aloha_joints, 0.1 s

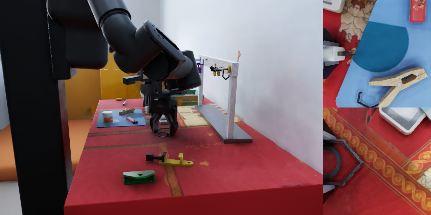R joints -27 -39 59 -106 -109 81 -69, 221 -148 8, -3 -3 -100, 72 -70 0, 66. L joints -11 54 -59 -124 -59 -3 -80, 204 154 20, 0 0 -100, -41 91 0, 21. Camera 73 -1070 334, 15 96 -24, 99 -15 0
[-0.197, 0.937, -1.032, -2.167, -1.031, -0.053, -1.397, 0.19, -0.475, -0.689, 1.028, -1.850, -1.906, 1.405, -1.198, 0.62]

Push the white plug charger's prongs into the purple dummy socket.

[-0.197, 0.937, -1.032, -2.167, -1.031, -0.053, -1.397, 0.00, -0.476, -0.689, 1.030, -1.850, -1.906, 1.405, -1.198, 0.29]
